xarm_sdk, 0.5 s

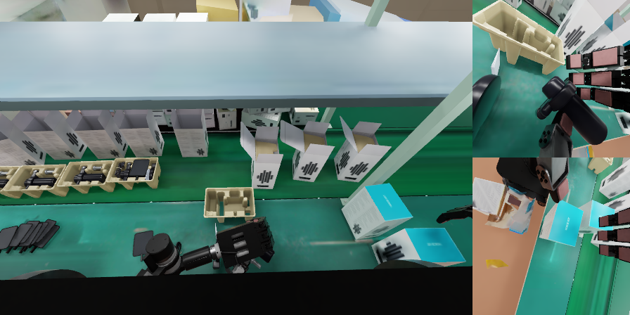R 235 -689 323, 26 85 -46, 77 -47 -44, 100, tips -35 87 164, 25 194 214, 20 220 190, 21 239 159. L 327 -85 122, -37 -69 -63, -86 51 -5, 34, tips -24 -97 158, -20 -155 168, -35 -159 131, -39 -165 95. Base. Camera 114 -1 938, 61 -2 -79, -3 -100 1
right.set_servo_cartesian([234.9, -689.4, 322.8, -136.3, -50.7, 22.1])
right.set_gripper_position(727)
right.move_thumb(-34.6, 87.1, 163.8)
right.move_index(25.1, 194.1, 214.3)
right.move_middle(20.1, 220.0, 189.9)
right.move_ring(21.0, 238.8, 158.9)
left.set_servo_cartesian([326.6, -85.2, 122.0, -175.3, -50.9, -124.2])
left.set_gripper_position(234)
left.move_thumb(-24.5, -97.0, 158.3)
left.move_index(-19.7, -155.0, 167.5)
left.move_middle(-35.3, -159.2, 130.7)
left.move_ring(-38.7, -164.8, 95.1)
base.move(0.0, 0.0, 0.0)

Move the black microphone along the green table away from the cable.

right.set_servo_cartesian([235.2, -689.4, 323.0, -136.4, -50.7, 22.2])
right.set_gripper_position(724)
right.move_thumb(-35.1, 86.8, 164.2)
right.move_index(24.8, 193.9, 214.2)
right.move_middle(20.0, 219.9, 189.9)
right.move_ring(20.7, 238.6, 158.8)
left.set_servo_cartesian([326.3, -103.5, 103.0, -178.4, -49.2, -123.8])
left.set_gripper_position(224)
left.move_thumb(-24.1, -97.3, 157.8)
left.move_index(-19.7, -155.1, 167.7)
left.move_middle(-34.8, -159.3, 130.8)
base.move(0.1, 0.1, 0.0)
